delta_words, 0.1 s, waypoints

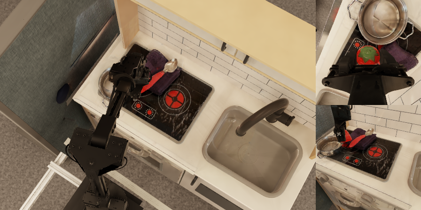R -55 1050 374, -1 100 -1, 0 1 100, 40. Camera 1136, 0 96 29, 100 0 0

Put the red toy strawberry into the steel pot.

R left 51 down 12 away 29 tipaway 1 ccw 2 tipright 1 close 40
